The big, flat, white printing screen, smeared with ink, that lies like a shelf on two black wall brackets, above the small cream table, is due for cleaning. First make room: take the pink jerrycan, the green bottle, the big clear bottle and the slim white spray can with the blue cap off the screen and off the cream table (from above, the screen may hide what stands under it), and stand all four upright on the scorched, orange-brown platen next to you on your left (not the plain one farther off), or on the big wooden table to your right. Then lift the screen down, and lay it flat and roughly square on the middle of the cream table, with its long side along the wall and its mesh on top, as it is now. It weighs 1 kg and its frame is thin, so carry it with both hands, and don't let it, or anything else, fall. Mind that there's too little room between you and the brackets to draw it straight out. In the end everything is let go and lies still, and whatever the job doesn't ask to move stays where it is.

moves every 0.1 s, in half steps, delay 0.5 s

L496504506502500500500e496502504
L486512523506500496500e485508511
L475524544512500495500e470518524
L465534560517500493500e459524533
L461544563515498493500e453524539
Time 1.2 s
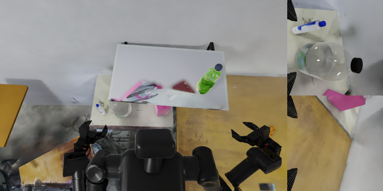C568 R645783316460559570588505547094e600763226 L429781322525556579595500470095e433744191

L459548561514498495500e453522543
L462546553512498497500e459520539
L467542540508498497500e467514534
L480526525506498498500e478508522
L491512511e491504509
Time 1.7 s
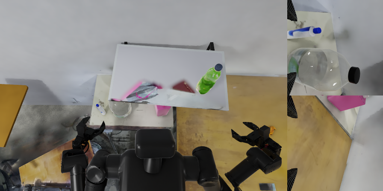C568 R645783316460559570588505547094e600763226 L423786332526547584596499470095e428747195

hold
hold
hold
hold
L506512521500500500489
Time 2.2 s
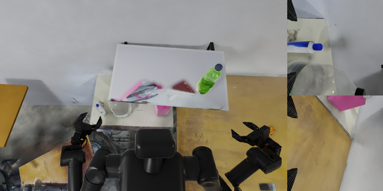C568 R645783316460559570588505547094e600763226 L415795342526539588596500472095e419750203

L513526539500500500489
L517532547500502500479
L516532549500502498484
L516532549502500498479
L516532549502500500485
L512518531500500500460
L503502512500500500460
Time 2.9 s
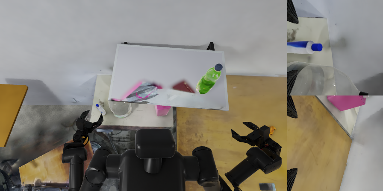C568 R645783316460559570588505547094e600763226 L417799347526539588596500472086e418753207

L500500500500500500460
L500500500500500500476
L500500500500500500484
L500500500500500500484
L500500500500500500484
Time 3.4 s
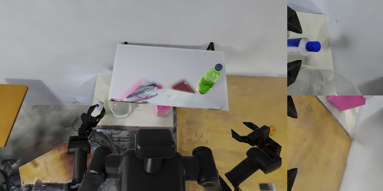C568 R645783316460559570588505547094e600763226 L420805357526539588596500472056e417760217

L498466494
L495430486
L487412465
L482416447
L479424436
L479422434
L485456459
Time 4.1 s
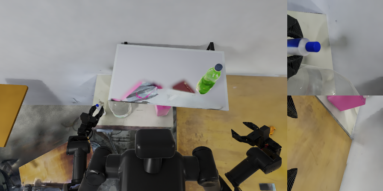C568 R645783316460559570588505547094e600763226 L420801356526539588596499472031e417758215

L493488485
hold
hold
hold
L490502497500498498490e498496498
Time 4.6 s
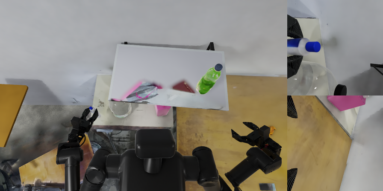C568 R645783316460559570588505547094e600763226 L416781344526538589596499472031e417749203

L460510495500486496490e496490494
L413524489498472494490e495482488
L370536474499458492490e493474481
L325544455497444492490e492466477
L287552422495434492490e492458475
L256548386494424496490e490454473
L237546342492414497490e490450475
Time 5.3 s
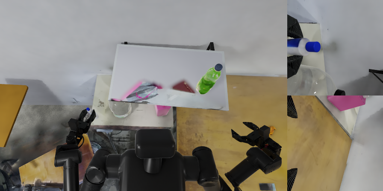C568 R645783316460559570588505547094e600763226 L410782342520538590598497479031e417746201

L236534302490410501490e490448477
L252518269490412505490e490448479
L282498251489414507490e491450483
L320484252489420509490e491456485
L366470281491436509490e493462489
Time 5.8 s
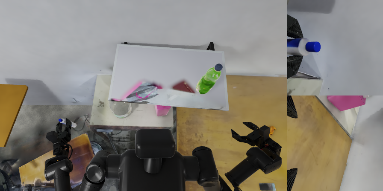C568 R645783316460559570588505547094e600763226 L357792323469539587592489538031e415737195

L410470329493452508490e494472494
L450478396496470506490e496482496
L481490462498490504490e498494500
L494496496
hold
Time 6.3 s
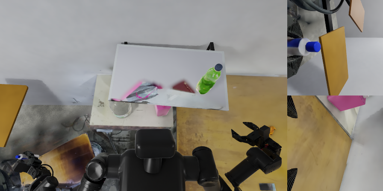C568 R645783316460559570588505547094e600763226 L301793264416541536538496592031e414726191

hold
hold
L500502500
L500508500
L500510500
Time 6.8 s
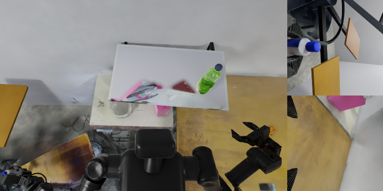C568 R645783316460559570588505547094e600763226 L292789245410539520521500598031e413723190

L500508502
L500508502
L500510502
L500512502
L500508504
L500508502
L500508502
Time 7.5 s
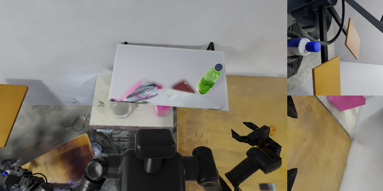C568 R645783316460559570588505547094e600763226 L292791245410539520521500598031e413724190

L500512502
L500508502
L500508502
L500510502
L500512502
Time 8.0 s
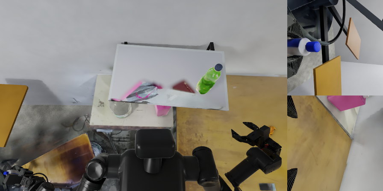C568 R645783316460559570588505547094e600763226 L292793245410539520521500598031e413725191

L500508502
L500508502
L500508502
L500510502
L500508502
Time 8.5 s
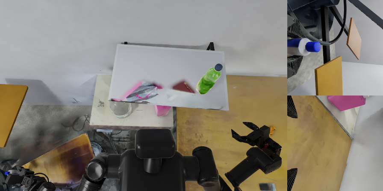C568 R645783316460559570588505547094e600763226 L292796245410539520521500598031e413727192

L500510502
L500510502
L500510502
L500508504
L500508502
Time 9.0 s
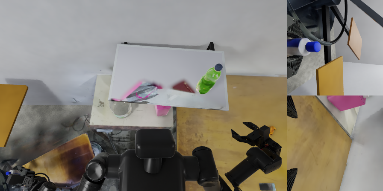C568 R645783316460559570588505547094e600763226 L292798245410539520521500598031e412728192

L500510502
L500512502
L500500500
L500500500500500500490
hold
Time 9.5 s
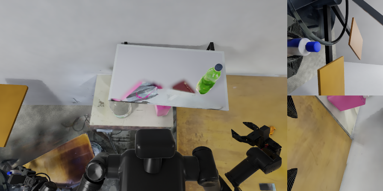C568 R645783316460559570588505547094e600763226 L292800245410539520521500598031e412730193

hold
L500502500500500500539
L500502500500500500539
L500502500500500500532
L502500500500500500515
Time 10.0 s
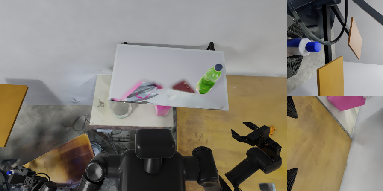C568 R645783316460559570588505547094e600763226 L291800245410538520521500598031e412730193

L500500500500500500505
hold
hold
hold
hold
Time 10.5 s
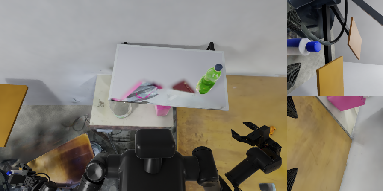C568 R645783316460559570588505547094e600763226 L291800245410538520521500598067e412731194

L537472493500500500513
L573442485500500500513
L588428474500500500522
L588426476498500500516
L551454484498500500511e528440474
L514484495498500502505e500470494
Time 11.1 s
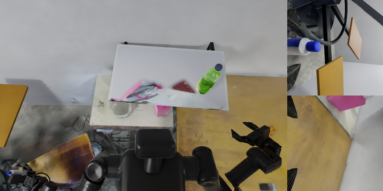C568 R645783316460559570588505547094e600763226 L293799245410538520521500598070e413729192

hold
hold
hold
hold
L514504551502514498500e492502503
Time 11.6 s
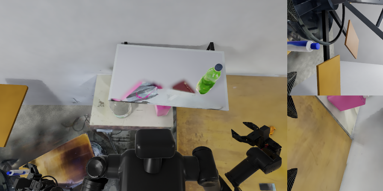C568 R645783316460559570588505547094e600763226 L309786241409538520521500598094e425716182

L560516685508548495500e469516518
L645518840515592491500e439536538
L614510743511564493500e456528529
L681486762512578495500e447534540
L641490685508560497500e464524529
L745452741516588497500e442532552
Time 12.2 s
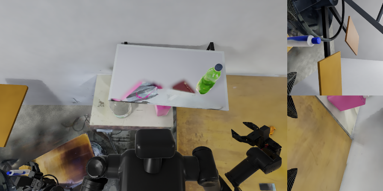C568 R645783316460559570588505547094e600763226 L312787251412538528530499595094e422716183

L681472654508564501500e461520537
L776432673516588501500e443528560
L695464603508562503500e463518541
L762428594514582507500e451520561
L821434556511602515500e444516574
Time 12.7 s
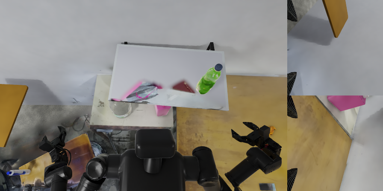C568 R645783316460559570588505547094e600763226 L353786317453536581584489553094e410723192

L712440530512566507500e462512553
L645464497508546507500e475506540
L621478487505540510500e479504535
L571480493504522504500e488502521
L512496499
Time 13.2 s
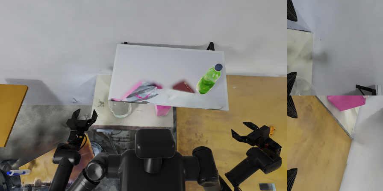C568 R645783316460559570588505547094e600763226 L417774348520529594598493482094e398728204

hold
hold
hold
hold
L514504521
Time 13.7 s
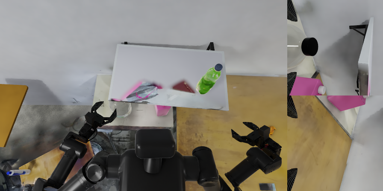C568 R645783316460559570588505547094e600763226 L449766348550526583586500449094e391729215

L527510544
L534512553502502500494
L532512553502502500494
L532512553502502498491
L532510555502502500494
L520506534500500500460
L507498511500500500460
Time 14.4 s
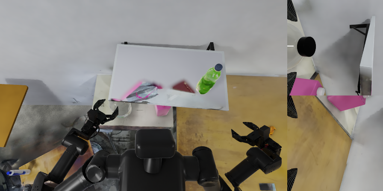C568 R645783316460559570588505547094e600763226 L452768354550526583586500449094e389731222

L500500502500500500460
L500500500500500500468
L500500500500500500481
L500500500500500500482
L500500500500500500482
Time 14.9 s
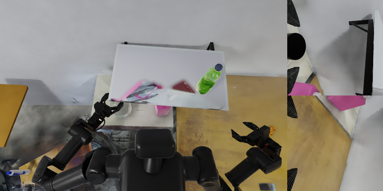C568 R645783316460559570588505547094e600763226 L459770365551526582585500448070e385735237

L500502500500500500482
L498470496
L495438492
L484416475
L471418458
L478456470
L491482491
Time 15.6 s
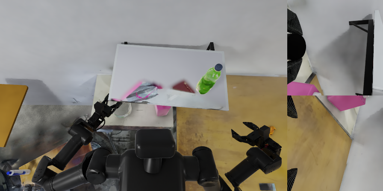C568 R645783316460559570588505547094e600763226 L459770364550526582585499448048e385735236

L500496498
L502494500
L500494500
L500494500
L500494500
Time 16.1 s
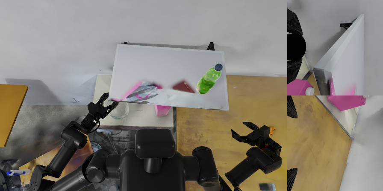C568 R645783316460559570588505547094e600763226 L455756358550526582585500448048e386731227

L502496500
hold
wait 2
L492500503e500502498
L469502510500498500490e505502492
L435502517502492498490e509506483
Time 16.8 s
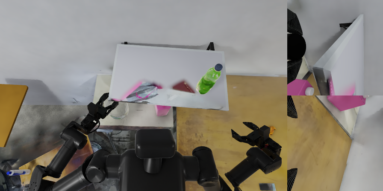C568 R645783316460559570588505547094e600763226 L455756358551526582585500448048e386731226

L398504521504488498490e514508475
L366510516502486498490e518508467
L337510508502484498490e523508464
L312508492502480498490e527508458
L290512466502478500490e532508452
L278512437502476500490e536506449
L274512405500474500490e540504447
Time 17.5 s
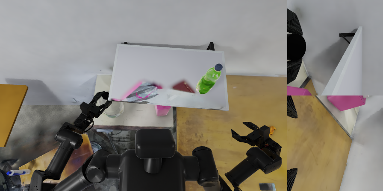C568 R645783316460559570588505547094e600763226 L441756361548524585587499451048e389732222

L281510371500474500490e544502447
L293510340500474502490e546500447
L313510316498474502490e548498449
L342506300496474502490e548496453
L371502292496474502490e547494455
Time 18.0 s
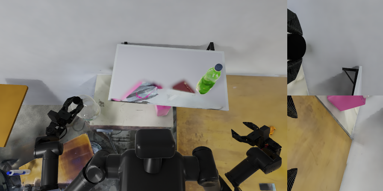C568 R645783316460559570588505547094e600763226 L392758352535521591594499465048e396734211

L403500294496476500490e545492461
L430500306496480500490e541492467
L455496328498482502490e534492472
L470496357498484500490e530492478
L484496393498490500490e521492484
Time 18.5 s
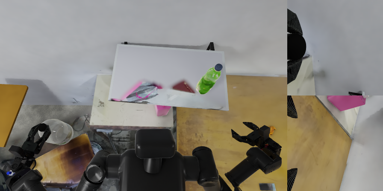C568 R645783316460559570588505547094e600763226 L347761307516523596599500483048e408734199

L491496437498494500490e511496491
L496496476e506498496
L498496494
hold
hold
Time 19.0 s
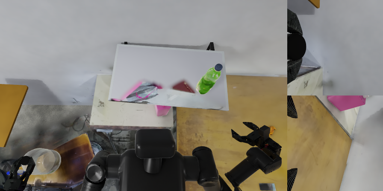C568 R645783316460559570588505547094e600763226 L335761264503525597600500497048e417732191

hold
L498504500
L498508500
L500510502
L500508502
L500508502
L500510502
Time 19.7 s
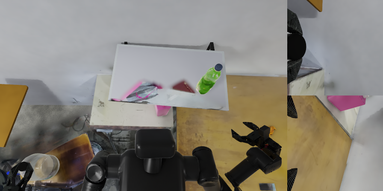C568 R645783316460559570588505547094e600763226 L334760259501526596600500499048e419732190

L500510504
L500508504
L500508504
L500510502
L500510502
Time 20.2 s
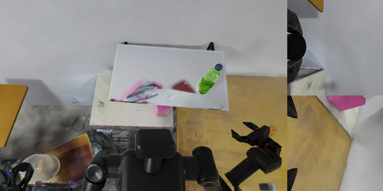C568 R645783316460559570588505547094e600763226 L334762258500526596600500500048e419733191

L500508504
L500508504
L500508504
L500512502e498496498
L502514502e498494498
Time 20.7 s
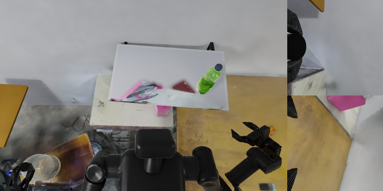C568 R645783316460559570588505547094e600763226 L334765258500526596600500500048e418734192

L500500500500500500490
hold
hold
hold
L500502500500500500533
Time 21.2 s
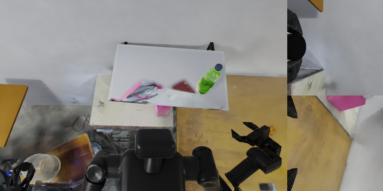C568 R645783316460559570588505547094e600763226 L334765259500525597600501499048e418735192

L500502500500500500533
L500502500500500500527
L500502500500500500511
hold
hold
hold
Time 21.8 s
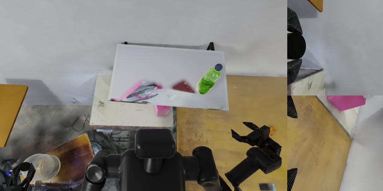C568 R645783316460559570588505547094e600763226 L334765259500525597600501499060e418734192

hold
L499470480500500500508
L499440460500500500508
L498426448498500500514
L500428448498500500510
L500458468498498502507
L499488486
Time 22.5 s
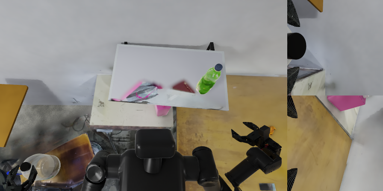C568 R645783316460559570588505547094e600763226 L334764258501524597600501499080e418733191

hold
hold
hold
R502492506502500500500e502500502
R502468522508500501500e510496505
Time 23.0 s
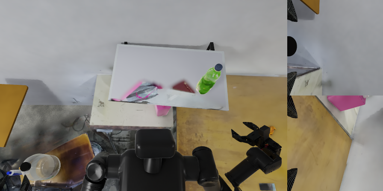C568 R645783316460559570588505547094e600763226 L334751249500525597600501499094e419726188

R505434544518502501500e519492509
R504404560524502500500e529488514
R499378570528500502500e537482519
R488354575532496504500e544476523
R477340572534494505500e548472526
R463332567532492506500e550468528
